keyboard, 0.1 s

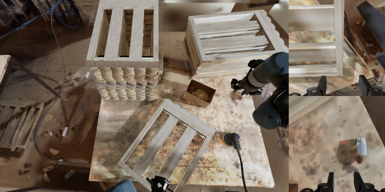R 468 736 355, 12 98 15, 89 -4 -46, 34. L -13 672 -66, -40 87 30, -60 0 -80, 53. Camera 832, -2 91 41, 100 2 0

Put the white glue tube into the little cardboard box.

R> d13 f6 w2 q2 j1 x1 L> x1
